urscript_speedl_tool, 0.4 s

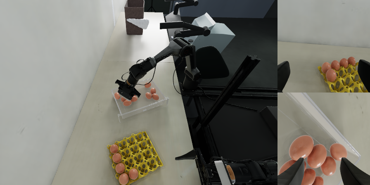R -87 621 536, -36 92 13, -85 -38 37, 49. L 149 512 83, -99 12 -3, -4 -5 100, 98. Camera 736, 0 75 67, 100 0 0

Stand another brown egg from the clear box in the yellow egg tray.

speedl(in_tool([-0.066, 0.039, 0.038, 0.16, -0.18, -0.15]), a=5) # right
rq_move(127) # right
speedl(in_tool([0.000, 0.000, 0.000, 0.00, 0.00, 0.00]), a=5) # left
rq_move(0) # left
